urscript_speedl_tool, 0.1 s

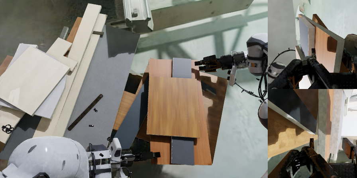R 334 877 509, -93 37 6, -38 -93 0, 55. L 94 881 62, 94 32 11, -33 95 0, 49. Camera 913, 0 92 40, 100 0 0

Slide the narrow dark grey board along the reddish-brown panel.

speedl(in_tool([0.000, 0.012, -0.085, 0.00, 0.02, -0.02]), a=5) # right
rq_move(95) # right
speedl(in_tool([-0.003, -0.009, -0.076, 0.00, 0.00, 0.00]), a=5) # left
rq_move(109) # left
